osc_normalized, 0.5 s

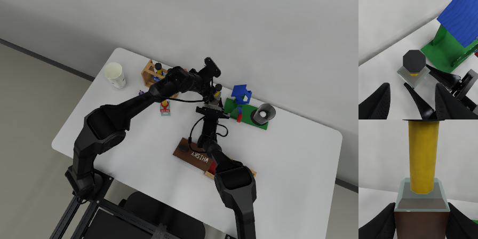R 528 -2 62, 97 20 -16, 20 -98 1, 44. L 507 29 184, 50 -37 -78, -58 -82 1, 40. Camera 109 -19 869, 31 14 -94, 42 -91 0

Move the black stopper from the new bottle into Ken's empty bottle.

[0.000, 0.000, 0.000, 0.000, 0.000, 0.000, 1.00, 0.037, -0.017, -0.029, -0.012, 0.001, 0.049, 0.20]
